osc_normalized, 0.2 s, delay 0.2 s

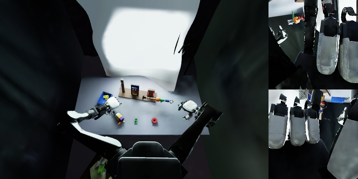R 343 -306 120, -23 71 -66, -91 -41 -12, 56, tips 41 117 75, 45 35 81, 22 79 11, 36 77 -2, 48 77 -19. L 349 246 102, -11 -17 -98, 76 -65 3, 38, tips 19 -105 82, 20 -40 83, 16 -73 18, 32 -72 8, 49 -71 -4. Camera -127 50 1248, 51 3 -86, 6 -100 0

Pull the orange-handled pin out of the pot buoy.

[0.000, 0.000, 0.000, 0.000, 0.000, 0.000, -0.28, 0.000, 0.000, 0.000, 0.000, 0.000, 0.000, 0.000, 0.000, 0.000, 0.000, 0.000, 0.000, 0.000, 0.000, 0.000, 0.084, 0.099, -0.045, -0.179, 0.139, 0.025, 0.00, 0.000, 0.000, 0.000, -0.001, 0.006, 0.002, 0.000, 0.000, 0.000, 0.000, 0.000, 0.000, 0.000, 0.000, 0.000]
